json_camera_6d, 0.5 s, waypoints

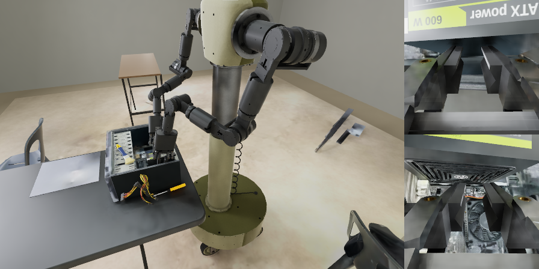R -250 97 1176, 3 99 -10, -94 -1 -34, 19. L -201 142 1052, -22 76 61, 94 1 34, 20. Base. Camera 876, 0 -83 -56
{"right": {"position": [-0.250, 0.097, 1.176], "rotation": [0.342, -0.104, -0.934, -0.939, -0.005, -0.344], "gripper": 0.019}, "left": {"position": [-0.201, 0.142, 1.052], "rotation": [-0.253, -0.647, 0.719, 0.942, 0.005, 0.336], "gripper": 0.020}, "base": [0.000, 0.000, 0.000]}

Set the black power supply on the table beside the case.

{"right": {"position": [-0.248, 0.103, 1.178], "rotation": [0.341, -0.105, -0.934, -0.940, -0.005, -0.342], "gripper": 0.020}, "left": {"position": [-0.201, 0.142, 1.052], "rotation": [-0.253, -0.647, 0.720, 0.942, 0.005, 0.336], "gripper": 0.020}, "base": [0.000, 0.000, -0.001]}
